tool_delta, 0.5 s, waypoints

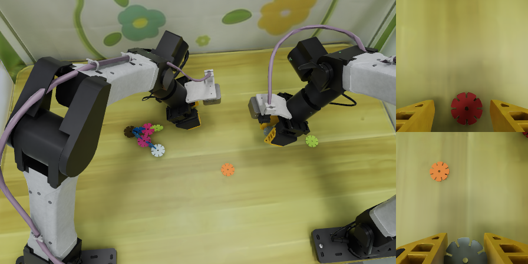R 189 655 323, -50 85 -18, -16 11 98, 31. L 24 702 402, 52 85 5, 10 0 -100, 47. Camera 736, 4 90 44, 100 -4 0

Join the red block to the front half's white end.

R500500501499500500489 L485505517500500501501
